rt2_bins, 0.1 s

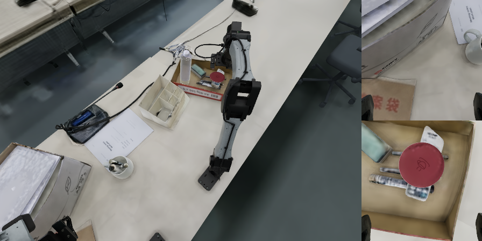R 283 -618 184, 20 -27 -94, -81 -59 -1, 97. L 246 275 294, 57 -10 -81, -17 -98 0, 92. Camera 40 -7 830, 28 -34 -90, -75 -66 1

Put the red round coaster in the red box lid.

0 128 128 129 127 128 128 0 128 128 128 128 128 128 16
